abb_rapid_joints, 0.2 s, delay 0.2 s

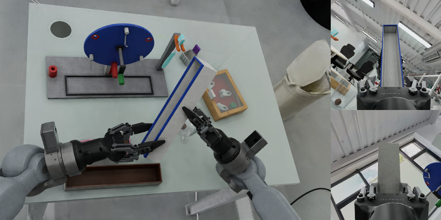R joints -64 57 5 84 80 -3 -62, 463 -88 259, 43 75 50, 79 -5 -61, 52. L joints 44 -49 28 -79 -83 -3 59, 420 -44 195, 17 -94 28, -79 5 61, 72. Camera 161 195 880, 40 -33 -86, -13 -94 31
T_ROB_R: MoveAbsJ [-63.7,57.3,4.9,83.7,79.7,-2.8,-62.2], vmax, fine, tool0;
T_ROB_R: g_MoveTo 52.0;
T_ROB_L: MoveAbsJ [44.4,-49.4,28.5,-79.1,-83.3,-3.3,58.8], vmax, fine, tool0;
T_ROB_L: g_MoveTo 71.5;

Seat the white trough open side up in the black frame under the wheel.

T_ROB_R: g_MoveTo 37.9;
T_ROB_L: MoveAbsJ [44.1,-49.8,28.6,-79.0,-83.1,-3.0,58.7], vmax, fine, tool0;
T_ROB_L: g_MoveTo 38.1;
